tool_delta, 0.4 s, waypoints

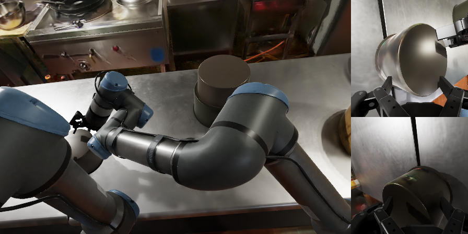R -423 694 483, -61 78 -12, 79 60 -11, 88. L -496 691 407, 59 78 20, 81 -59 -9, 88. Camera 827, -8 78 62, 99 10 0

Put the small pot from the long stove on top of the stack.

R500496480501499499500 L509520502499500500500
